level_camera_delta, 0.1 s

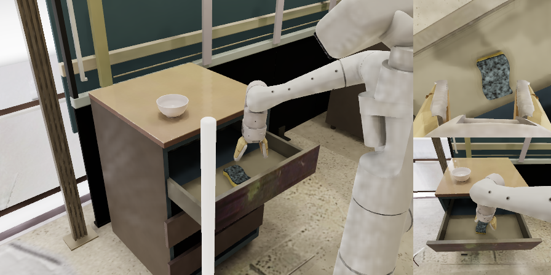R 166 800 1194, -5 100 2, -98 -4 -22, 101. Camera 685, 0 51 86, 100 0 0

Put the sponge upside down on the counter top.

R478542489498481495499
